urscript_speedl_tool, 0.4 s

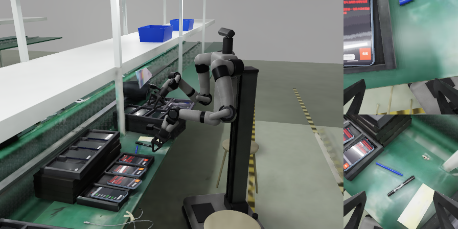R -123 618 1853, -64 71 -31, -43 1 90, 89. L -83 793 1625, -40 91 15, 37 1 93, 89. Base. Camera 883, 0 34 94, 100 0 0

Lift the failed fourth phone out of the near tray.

speedl(in_tool([0.000, 0.000, 0.000, 0.00, 0.00, 0.00]), a=5) # right
rq_move(2) # right
speedl(in_tool([0.000, 0.000, 0.000, 0.00, 0.00, 0.00]), a=5) # left
rq_move(3) # left
set_base([0.049, 0.005, 0.013])
